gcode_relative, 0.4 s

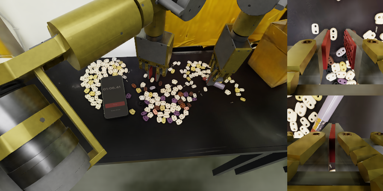R 563 -116 38, 2 0 -100, -100 0 -2, 0. L 594 74 38, 12 -7 -99, -43 -90 1, 19. Camera 207 141 559, 51 -5 -86, -5 -100 2

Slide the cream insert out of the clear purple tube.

T1 G91 G1 X-0.6 Y0.5 Z-1.9
T2 G91 G1 X0.0 Y-3.1 Z-1.8 A0.0 B-0.1 C-0.8 S21.1
